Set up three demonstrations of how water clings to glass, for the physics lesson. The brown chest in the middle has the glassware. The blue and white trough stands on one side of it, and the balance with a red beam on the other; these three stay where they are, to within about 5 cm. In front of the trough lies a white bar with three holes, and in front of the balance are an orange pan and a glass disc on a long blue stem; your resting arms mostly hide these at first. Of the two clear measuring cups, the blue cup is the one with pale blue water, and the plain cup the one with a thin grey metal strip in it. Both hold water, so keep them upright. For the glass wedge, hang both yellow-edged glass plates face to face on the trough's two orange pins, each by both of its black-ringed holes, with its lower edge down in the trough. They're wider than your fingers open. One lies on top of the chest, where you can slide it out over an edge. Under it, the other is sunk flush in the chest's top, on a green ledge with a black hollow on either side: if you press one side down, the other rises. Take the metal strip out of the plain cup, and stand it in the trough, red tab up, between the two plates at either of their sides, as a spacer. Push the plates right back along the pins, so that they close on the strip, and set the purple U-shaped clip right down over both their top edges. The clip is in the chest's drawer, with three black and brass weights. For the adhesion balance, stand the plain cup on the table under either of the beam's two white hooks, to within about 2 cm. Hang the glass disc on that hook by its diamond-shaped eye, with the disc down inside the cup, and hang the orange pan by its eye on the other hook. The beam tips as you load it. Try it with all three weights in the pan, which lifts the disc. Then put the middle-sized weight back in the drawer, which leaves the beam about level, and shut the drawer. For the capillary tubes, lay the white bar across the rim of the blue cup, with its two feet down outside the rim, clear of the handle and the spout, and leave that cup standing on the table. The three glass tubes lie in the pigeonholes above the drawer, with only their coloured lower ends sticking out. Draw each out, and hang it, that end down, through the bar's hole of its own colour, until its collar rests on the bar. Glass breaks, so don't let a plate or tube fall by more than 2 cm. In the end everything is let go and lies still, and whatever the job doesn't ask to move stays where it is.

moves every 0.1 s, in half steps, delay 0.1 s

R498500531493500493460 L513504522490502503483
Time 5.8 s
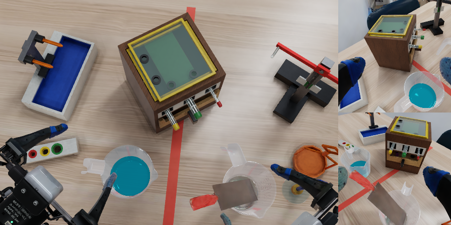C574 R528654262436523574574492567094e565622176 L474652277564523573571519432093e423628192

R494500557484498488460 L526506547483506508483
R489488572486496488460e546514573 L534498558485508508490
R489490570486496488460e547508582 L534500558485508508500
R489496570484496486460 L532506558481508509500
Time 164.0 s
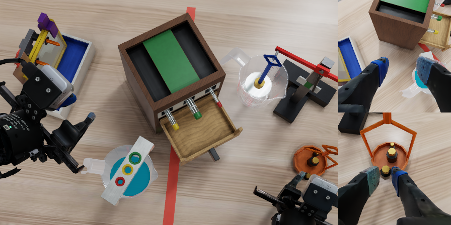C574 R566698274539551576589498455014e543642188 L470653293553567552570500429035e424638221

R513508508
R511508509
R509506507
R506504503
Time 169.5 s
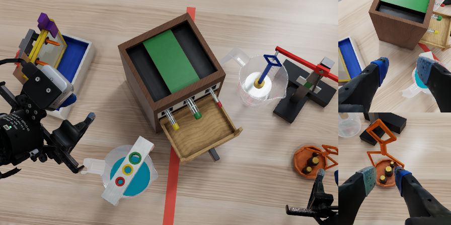C574 R570685274508550586600499491023e559633183 L470653293553567552570500429035e424638221

R496500527
R502504514
R504504512
R504504514
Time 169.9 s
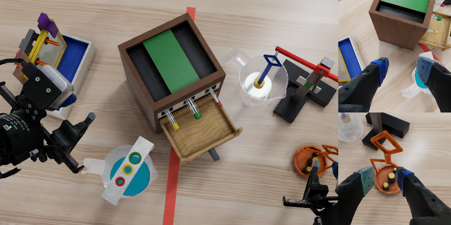C574 R570685278508550587600499492026e559634186 L470653293553567552570500429035e424638221

R502502518
R502504516
R502504516
R504504512
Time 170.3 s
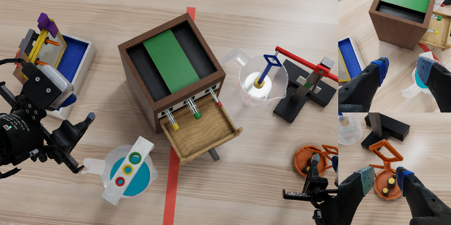C574 R570685281508549587600499491026e559635188 L470653293553567552570500429035e424638221

R503502506
hold
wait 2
R502504502500500500495
R503504504500500500495
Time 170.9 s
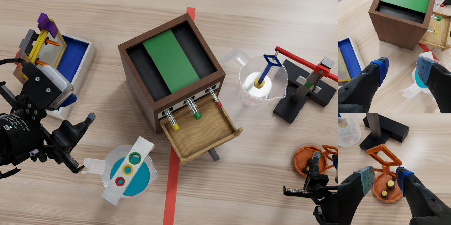C574 R571686282509550586600499491024e559636189 L470653293553567552570500429035e424638221

R501502504500500500490
R498500502500500500490
R498500500500500500491
R500500500500500500493
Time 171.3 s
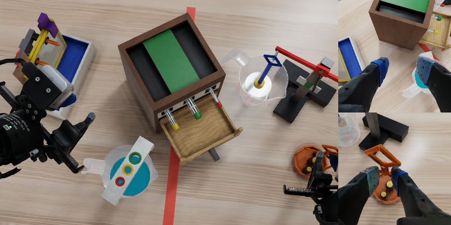C574 R571686282509549587600499491012e559636189 L470653293553567552570500429035e424638221

R500500500500500500494
R500502498498500500495
R500502498498500500495
R500502500500500500495
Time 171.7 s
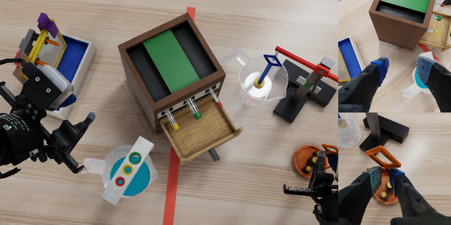C574 R571686282508549587600499491008e559636189 L470653293553567552570500429035e424638221

R500502500500500500505
hold
R502486498500500500490
R500470500
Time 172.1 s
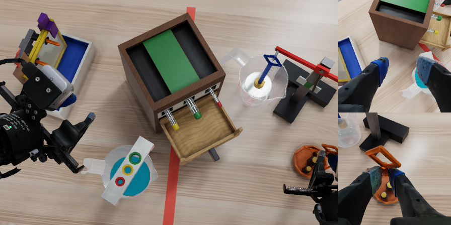C574 R570685282508551586600499491008e559636189 L470653293553567552570500429035e424638221

R503450506500504500493
R508432517504508499493
R510422529508510499493
R511420535508512499493
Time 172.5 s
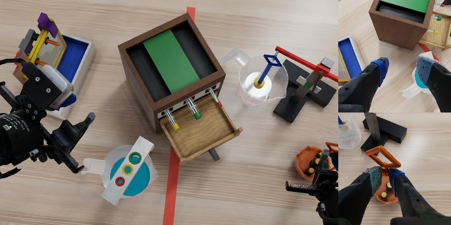C574 R571677283513554583599499485008e560635188 L470653293553567552570500429035e424638221

R513424539508514499493
R516422542510512497493
R513448535510506497493
R512472527510502497493
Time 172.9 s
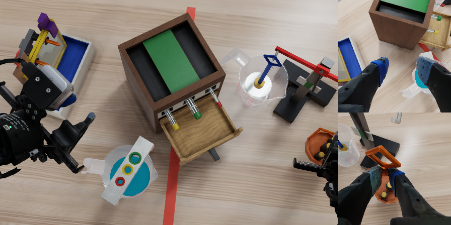C574 R573668288519552583598499478008e561635191 L470653293553567552570500429035e424638221

R513490518
R511494519
R509492519
R506490517
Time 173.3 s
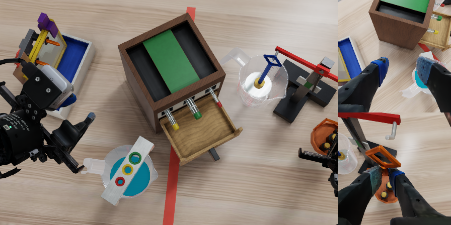C574 R575668291520552583597499477008e561636193 L470653293553567552570500429035e424638221

R504488512
R501486508
R499486508
R501488508
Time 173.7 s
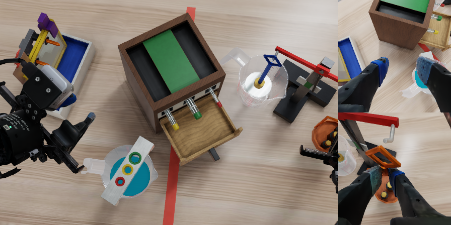C574 R576668291520551583597499477008e562636194 L470653293553567552570500429035e424638221

R501486508
R501490506
R500494502
R500496502
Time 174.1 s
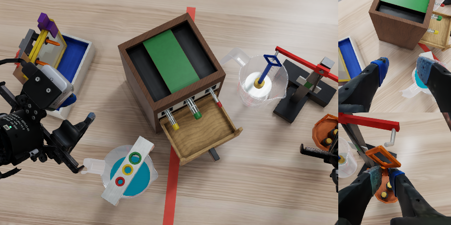C574 R576667292520550584597499477008e562636194 L470653293553567552570500429035e424638221

hold
hold
R506500511502498502493
R513502520504494503493
R517506522504494501493
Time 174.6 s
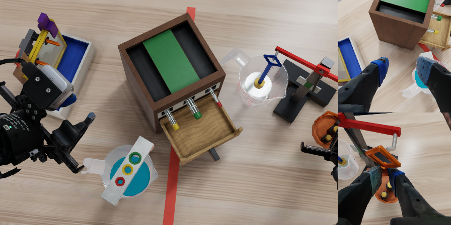C574 R577667295517548586598501480008e562636196 L470653293553567552570500429035e424638221

R516514516
R510516513
R508518511
R503520508
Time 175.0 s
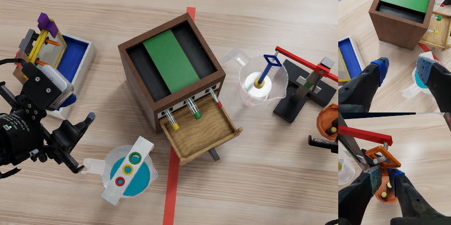C574 R579669297516548586598500481008e563637199 L470653293553567552570500429035e424638221

R499522504
R494522501
R494522501
R498516498
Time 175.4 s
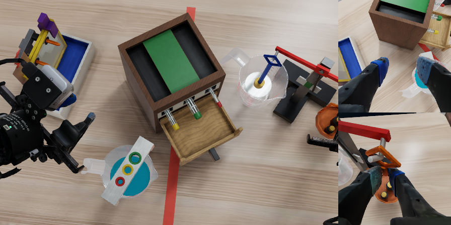C574 R579672298516547587598500482008e562638201 L470653293553567552570500429035e424638221

R498518498
R498518500
R498520498
R498518500
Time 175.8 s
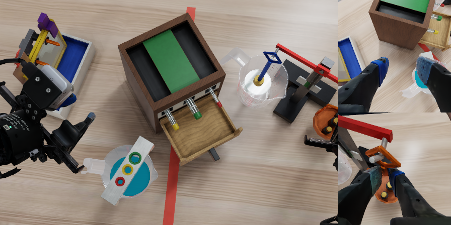C574 R579674298516547587598500482008e561638201 L470653293553567552570500429035e424638221

R496518501
R496516501
R496510501
R498506498
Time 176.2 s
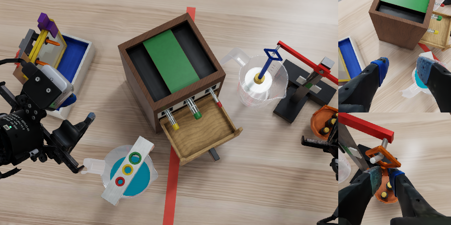C574 R578677299516547587598500481008e561639202 L470653293553567552570500429035e424638221

R498506498
R498504498
R498504498
R498504498
R498504498
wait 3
R498506498
R496512499
R496510499
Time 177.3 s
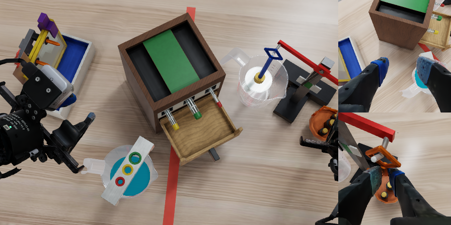C574 R578678298516548586598500481008e560639202 L470653293553567552570500429035e424638221

hold
hold
hold
R500502500500500500519
R500502500500500500519
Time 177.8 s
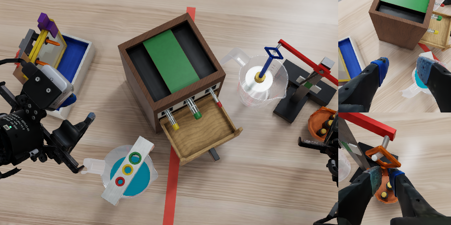C574 R578678298516547587598500481011e560639202 L470653293553567552570500429035e424638221

R500500500500500500514
hold
hold
hold
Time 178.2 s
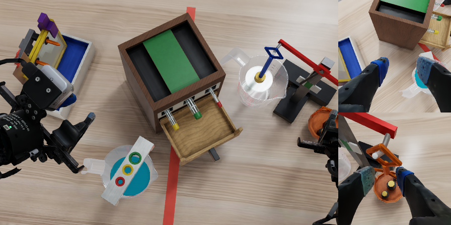C574 R577678298516547587598501481026e560639200 L470653293553567552570500429035e424638221

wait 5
R497500478
R492500459
R490512453496510501500
R491518461492522503500
R485520480489528506500
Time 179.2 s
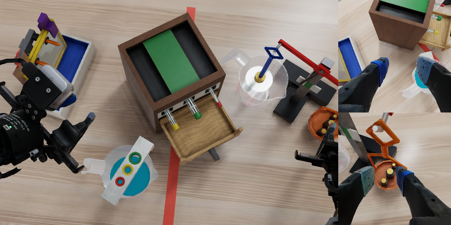C574 R577680291523549584597500474026e558639197 L470653293553567552570500429035e424638221

R483526492487530506500
R484526500488530504500
R485524506489528506500
R488518504493516505500
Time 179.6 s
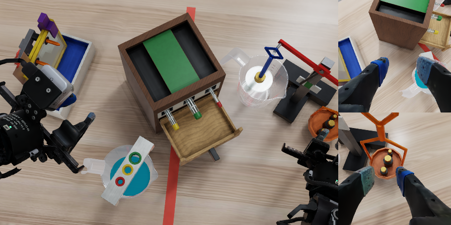C574 R574685290538557573589500454026e552642199 L470653293553567552570500429035e424638221

R497516504496508503500
R503518504496506501500
R501518506
R501516506
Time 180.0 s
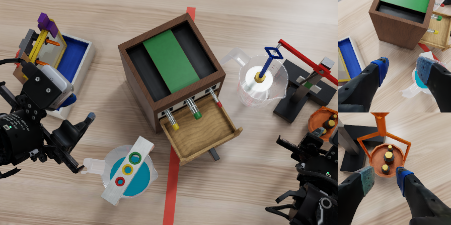C574 R575688291541559570586499450026e549644203 L470653293553567552570500429035e424638221

R503516506498504500500
R501516508e482508515
R499512506e482506513
R500508500
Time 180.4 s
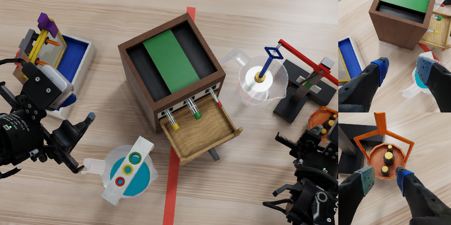C574 R575691292542560568586499449026e548645204 L470653293553567552570500429035e424638221

hold
hold
hold
R501508504500502500495
R501512508500502500495
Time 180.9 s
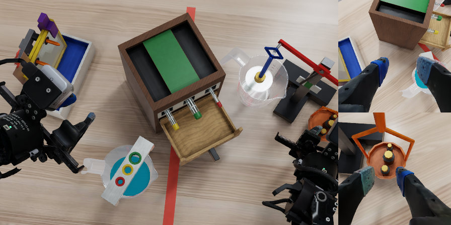C574 R575691293542559568585499448024e547645205 L470653293553567552570500429035e424638221

R499514508
R501514506
R501516506
R503516506
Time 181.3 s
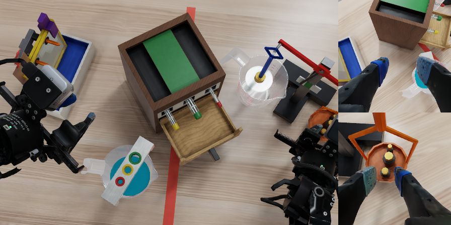C574 R576694294543559568585499448021e546645207 L470653293553567552570500429035e424638221

R501510504
R498506502
hold
hold
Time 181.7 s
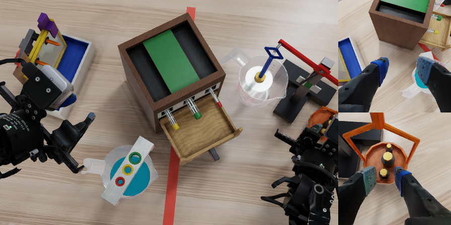C574 R576695295543559568585498447021e546645209 L470653293553567552570500429035e424638221

hold
R498500500498498502479
R498500500500500502479
R500500500500500500492
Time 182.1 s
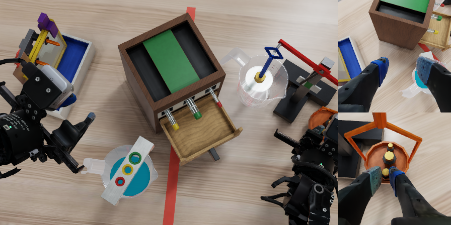C574 R576695295542560568585499448008e546645209 L470653293553567552570500429035e424638221

R502500498500500500493
R502500498500500500493
R500500498500500500493
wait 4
R500492500
R500482500
R498472500
R501466496
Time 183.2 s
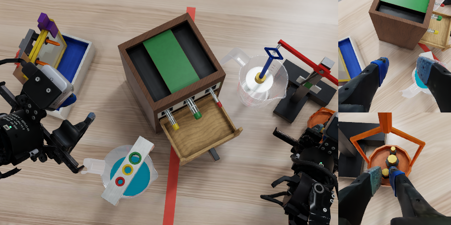C574 R575692295541560568585500448008e546645207 L470653293553567552570500429035e424638221

R494460485
R487454476
R472464459500496498493
R461472451500494498493
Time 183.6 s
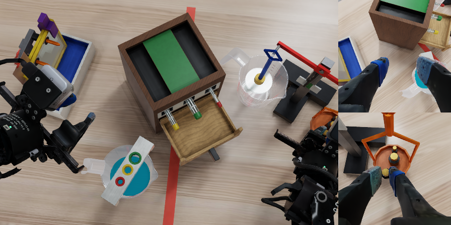C574 R571684289541560569586500449009e546645200 L470653293553567552570500429035e424638221

R464486456e473498451
R453482478500482500493e477496465
R434478493502470502493
R453482496502478498493
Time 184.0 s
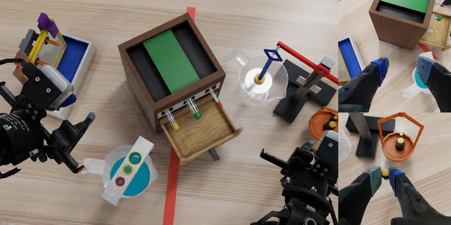C574 R561681285532560573591500459009e545643193 L470653293553567552570500429035e424638221

R449484497500474498493
R437478498500466498493
R453484498500476500493
R453484498500474500493
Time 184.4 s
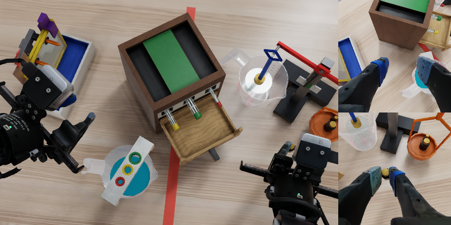C574 R552678284519560578597500477009e547642190 L470653293553567552570500429035e424638221

R439480498500466498493
R456484500500476498493
R454486502500476500493
R440484502500466500493
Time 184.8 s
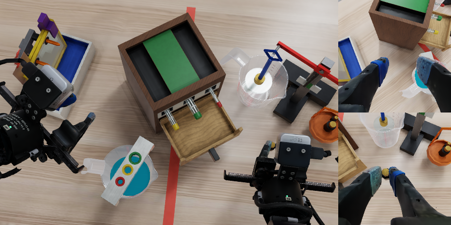C574 R543676284507561579600499492009e549641190 L470653293553567552570500429035e424638221

R426482508502460500493
R429484515502460500493
R432496523502460500493
R439506526502462498493
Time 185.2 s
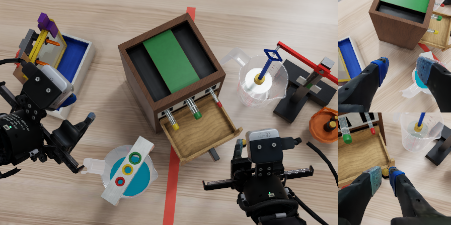C574 R528673286483560579598500521009e552641193 L470653293553567552570500429035e424638221

R464512519500478498493
R476516519500486500493
R476522519500488500493
R478524519500488500493
